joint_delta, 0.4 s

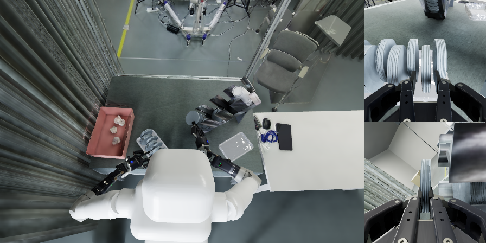R joints -25 -34 61 -105 -10 19 -35, 465 -113 229, 95 31 -2, 18 -59 -79, 11. L joints 9 43 -32 -97 -64 -18 1, 309 172 71, 58 -70 -42, -77 -63 0, 35. Camera -15 -25 1223, 44 -1 -90, 1 -100 2

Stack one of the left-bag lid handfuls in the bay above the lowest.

R509511481580518427527489 L499497498502497501501465
